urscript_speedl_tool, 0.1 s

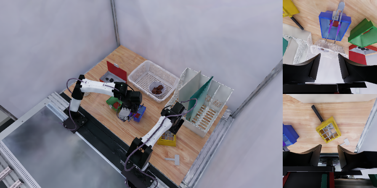R 172 1072 448, 21 94 26, 77 0 -63, 59. L -43 1043 621, 23 96 18, -92 16 35, 60. Camera 1235, 0 84 55, 100 0 0

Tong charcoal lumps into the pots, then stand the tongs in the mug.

speedl(in_tool([0.000, 0.000, 0.000, 0.00, 0.00, 0.00]), a=5) # right
rq_move(75) # right
speedl(in_tool([0.007, -0.001, 0.051, -0.12, 0.01, 0.19]), a=5) # left
rq_move(71) # left
